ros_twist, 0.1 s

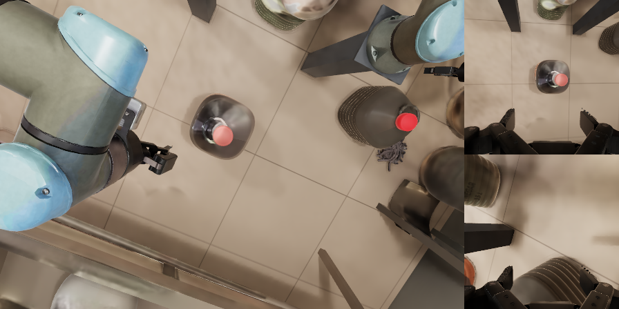R 130 -693 316, -16 48 -86, 31 -81 -51, 88. L -461 170 988, 0 -12 -99, 0 -99 12, 87. Camera -314 85 1531, -18 -14 -97, 43 -90 5

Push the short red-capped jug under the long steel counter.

right_twist: {linear: {x: -0.079, y: -0.084, z: -0.179}, angular: {x: -0.44, y: 0.72, z: -0.59}}
right_gripper: {position: 0.088}
left_twist: {linear: {x: 0.000, y: 0.000, z: 0.000}, angular: {x: 0.00, y: 0.00, z: 0.00}}
left_gripper: {position: 0.087}
